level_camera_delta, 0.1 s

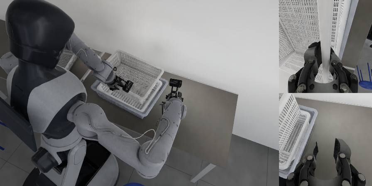R 215 967 660, 16 59 79, 98 0 -20, 39. L -135 981 726, 24 94 26, -48 35 -81, 6. Camera 1215, 0 82 57, 100 0 0

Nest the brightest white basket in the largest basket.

R500500500500500500499 L500530499500500500494
